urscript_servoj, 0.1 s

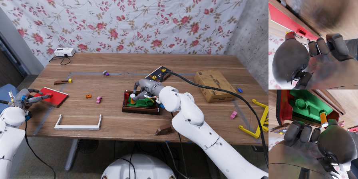R joints -55 -24 -34 -119 -52 -28 32, 500 27 81, 7 48 -87, -99 13 0, 37, tips -42 -137 237, -41 -185 237, -13 -138 139, 5 -143 129, 24 -149 124. L joints 69 20 -22 -94 33 16 -7, 530 536 42, 57 -32 -76, 39 92 -9, 53, tips -61 137 227, -61 199 227, -25 148 130, -6 153 123, 13 163 111. Camera 39 18 617, 69 2 -73, 1 -100 -1
servoj([-0.9679, -0.4121, -0.5861, -2.0743, -0.9032, -0.4974, 0.5566]) # right
rq_move(154) # right
set_thumb([-0.042, -0.137, 0.237]) # right
set_index([-0.041, -0.185, 0.237]) # right
set_middle([-0.013, -0.138, 0.139]) # right
set_ring([0.005, -0.143, 0.129]) # right
set_little([0.024, -0.149, 0.124]) # right
servoj([1.2101, 0.3457, -0.3921, -1.6372, 0.5792, 0.2715, -0.1150]) # left
rq_move(114) # left
set_thumb([-0.061, 0.137, 0.227]) # left
set_index([-0.061, 0.199, 0.227]) # left
set_middle([-0.025, 0.148, 0.130]) # left
set_ring([-0.006, 0.153, 0.123]) # left
set_little([0.013, 0.163, 0.111]) # left

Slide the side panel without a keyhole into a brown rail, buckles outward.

servoj([-0.9715, -0.4279, -0.5663, -2.1134, -0.8998, -0.5084, 0.5861]) # right
rq_move(145) # right
servoj([1.1950, 0.3432, -0.3787, -1.6136, 0.5848, 0.2652, -0.1014]) # left
rq_move(107) # left
